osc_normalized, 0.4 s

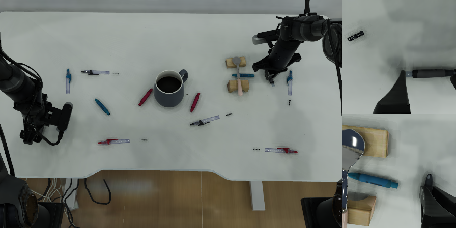R 451 -294 12, 1 0 -100, 25 -97 0, 10. L 273 406 14, 4 27 -96, -99 12 0, 70. Camera -62 24 826, 42 0 -91, -1 -100 0

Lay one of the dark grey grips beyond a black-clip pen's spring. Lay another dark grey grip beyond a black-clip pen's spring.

[0.026, -0.001, 0.142, 0.000, 0.001, -0.002, 0.97, 0.033, 0.006, 0.134, 0.001, -0.003, 0.006, -0.24]
